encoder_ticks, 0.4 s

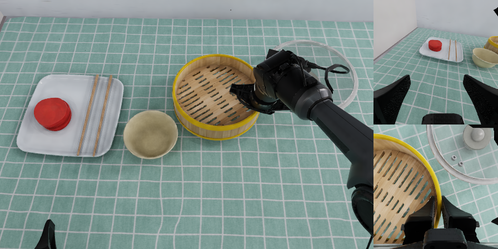R joints 23 126 -105 -14 58 49, 477 -136 79, 34 -13 -93, -33 -95 1, 11. L joints 6 -2 1 1 27 -7, 167 330 120, 92 14 -37, 18 -98 9, 100. Camera 86 29 683, 48 1 -88, 2 -100 0
2312,3482,859,1892,2704,2604,11,2119,2029,2057,2065,2360,1966,100

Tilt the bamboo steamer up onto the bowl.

2315,3464,858,1888,2713,2606,0,2119,2029,2057,2065,2360,1966,100
